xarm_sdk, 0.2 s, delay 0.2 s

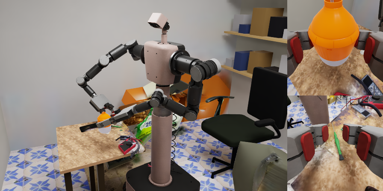R 255 -223 51, -36 71 -60, 90 44 -2, 40. L 457 -41 172, 51 -72 -48, -83 -56 -3, 73. Base. Camera 1028 1384 912, -50 -80 -34, -85 53 0
right.set_servo_cartesian([254.5, -223.3, 50.8, -178.5, -53.3, 115.2])
right.set_gripper_position(319)
left.set_servo_cartesian([456.9, -40.6, 171.9, -176.3, -61.6, -59.1])
left.set_gripper_position(585)
base.move(0.0, 0.0, 0.0)

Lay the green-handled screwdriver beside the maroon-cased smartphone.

right.set_servo_cartesian([263.2, -227.3, 41.7, -179.2, -56.3, 110.5])
right.set_gripper_position(336)
left.set_servo_cartesian([456.9, -40.6, 171.8, -176.3, -61.5, -59.1])
left.set_gripper_position(574)
